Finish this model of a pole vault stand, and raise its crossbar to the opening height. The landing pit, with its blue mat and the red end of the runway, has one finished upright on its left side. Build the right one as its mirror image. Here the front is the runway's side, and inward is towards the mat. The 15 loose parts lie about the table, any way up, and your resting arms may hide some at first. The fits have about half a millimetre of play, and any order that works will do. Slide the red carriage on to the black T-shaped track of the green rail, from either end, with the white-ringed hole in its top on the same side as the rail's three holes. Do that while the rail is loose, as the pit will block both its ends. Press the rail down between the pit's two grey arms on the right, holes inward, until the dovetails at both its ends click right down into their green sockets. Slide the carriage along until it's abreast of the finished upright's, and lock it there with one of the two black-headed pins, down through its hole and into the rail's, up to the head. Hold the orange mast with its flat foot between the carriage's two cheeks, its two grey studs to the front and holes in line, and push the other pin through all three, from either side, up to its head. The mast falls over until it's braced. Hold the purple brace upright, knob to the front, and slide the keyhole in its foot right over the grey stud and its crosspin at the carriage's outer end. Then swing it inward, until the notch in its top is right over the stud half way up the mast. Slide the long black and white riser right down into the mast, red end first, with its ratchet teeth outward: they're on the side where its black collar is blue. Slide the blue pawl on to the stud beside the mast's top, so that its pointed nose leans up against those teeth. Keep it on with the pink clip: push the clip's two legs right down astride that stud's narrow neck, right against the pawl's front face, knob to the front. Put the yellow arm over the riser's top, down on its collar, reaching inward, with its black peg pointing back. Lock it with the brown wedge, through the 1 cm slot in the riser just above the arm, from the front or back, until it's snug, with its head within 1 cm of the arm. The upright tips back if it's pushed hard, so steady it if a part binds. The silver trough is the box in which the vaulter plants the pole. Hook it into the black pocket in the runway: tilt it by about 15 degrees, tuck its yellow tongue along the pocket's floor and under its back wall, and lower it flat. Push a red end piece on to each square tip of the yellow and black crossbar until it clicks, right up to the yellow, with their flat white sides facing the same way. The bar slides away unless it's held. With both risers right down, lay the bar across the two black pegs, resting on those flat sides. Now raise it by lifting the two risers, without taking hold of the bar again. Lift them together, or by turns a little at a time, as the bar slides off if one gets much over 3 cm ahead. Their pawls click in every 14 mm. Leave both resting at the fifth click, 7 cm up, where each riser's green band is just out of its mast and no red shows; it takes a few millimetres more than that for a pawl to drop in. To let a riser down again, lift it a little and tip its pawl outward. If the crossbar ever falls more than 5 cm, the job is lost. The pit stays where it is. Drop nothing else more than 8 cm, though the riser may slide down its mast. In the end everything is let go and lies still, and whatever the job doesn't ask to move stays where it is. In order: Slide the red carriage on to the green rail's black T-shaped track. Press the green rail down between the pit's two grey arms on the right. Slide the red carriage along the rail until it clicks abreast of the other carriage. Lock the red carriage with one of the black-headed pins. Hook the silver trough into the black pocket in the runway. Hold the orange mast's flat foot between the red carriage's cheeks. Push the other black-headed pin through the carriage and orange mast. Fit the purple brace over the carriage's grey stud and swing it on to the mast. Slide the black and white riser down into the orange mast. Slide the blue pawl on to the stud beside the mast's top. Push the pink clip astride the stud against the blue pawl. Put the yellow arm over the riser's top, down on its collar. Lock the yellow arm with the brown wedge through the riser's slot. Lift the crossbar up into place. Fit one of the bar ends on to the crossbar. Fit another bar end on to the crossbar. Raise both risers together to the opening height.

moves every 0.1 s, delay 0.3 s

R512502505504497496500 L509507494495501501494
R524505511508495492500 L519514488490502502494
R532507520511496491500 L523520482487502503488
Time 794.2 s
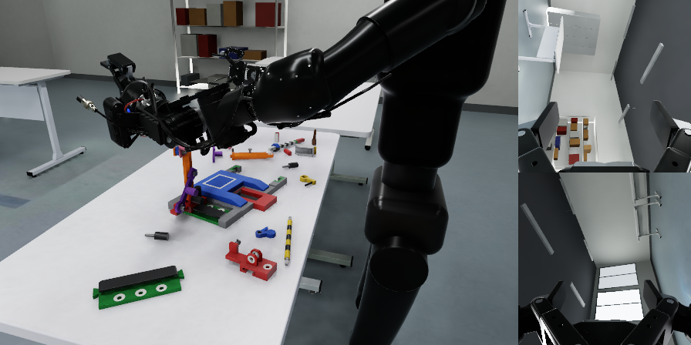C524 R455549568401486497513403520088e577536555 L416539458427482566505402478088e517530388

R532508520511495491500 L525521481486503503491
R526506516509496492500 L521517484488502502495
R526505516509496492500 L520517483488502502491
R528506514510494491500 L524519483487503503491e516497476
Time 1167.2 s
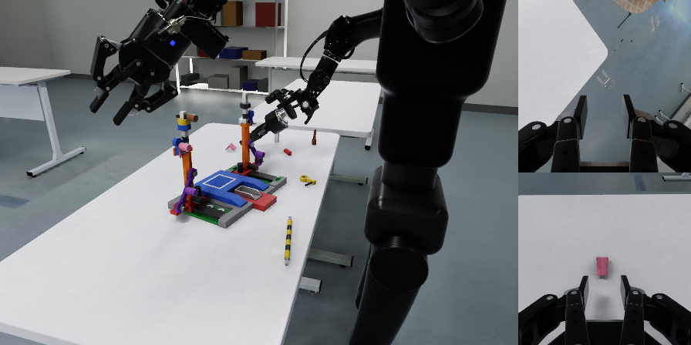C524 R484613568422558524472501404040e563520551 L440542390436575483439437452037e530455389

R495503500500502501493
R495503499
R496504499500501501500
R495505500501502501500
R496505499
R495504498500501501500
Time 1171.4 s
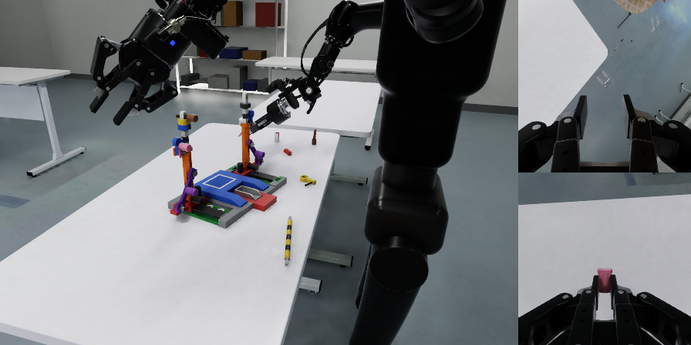C524 R491600565427562528464499407015e566505557 L440542390436575483439437452037e530455389

R524450481494503494490
R520453473493504493490
R515455465492503493490
R507466465494502495490
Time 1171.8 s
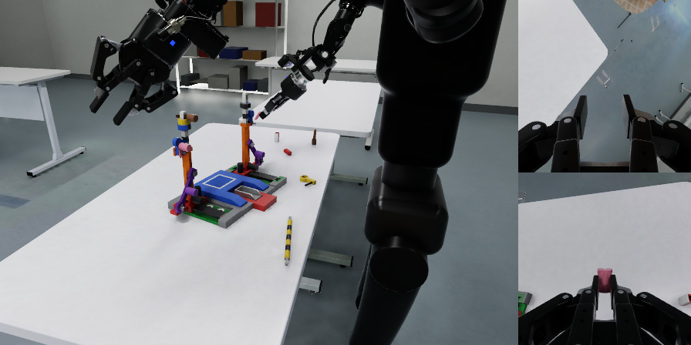C524 R505583559437574525459495409015e576486562 L440542390436575483439437452037e530455389

R500476468495502496490e494474479
R500484466495502495490e488475474
R495485478
R493491477498499498490
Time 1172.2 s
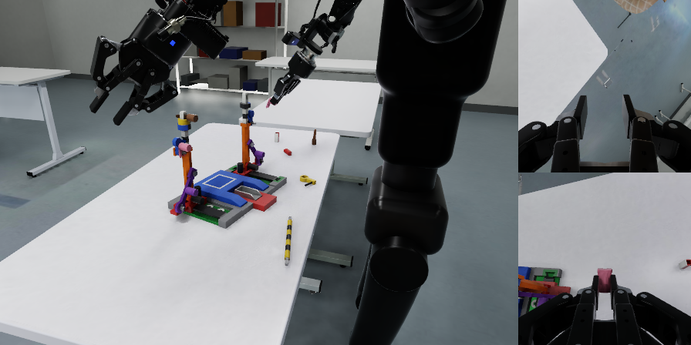C524 R512572544448583518453490412015e580474559 L440542390436575483439437452037e530455389

R493495470496501495490
R490494465496501495490e481487469
R493496478498501497490e487485471
R488496478499500499490
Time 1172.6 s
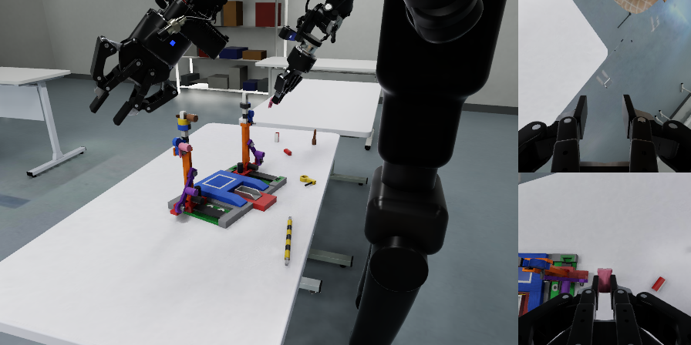C524 R511569532454587514451488413015e576469552 L440542390436575483439437452037e530455389

R488500473498501497490
R488502471497501497490e483497472
R491502481e489494473
R488500487500499500490
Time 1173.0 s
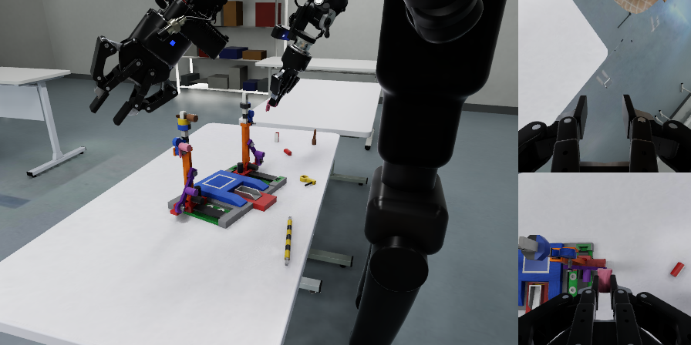C524 R508569521459591511449488415015e570466542 L440542390436575483439437452037e530455389

R488501488500500499490
R489502489499501499490e491500480
R491502490e493498479
R491499495
